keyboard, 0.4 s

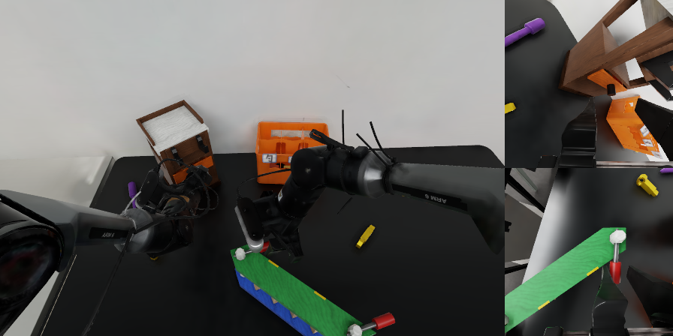R 8 502 234, -33 94 -12, -33 0 95, 31. L -161 499 392, -2 50 87, 57 -71 42, 67. Camera 628, -3 76 65, 100 4 0

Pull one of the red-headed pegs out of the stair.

R> r1 s1 x7
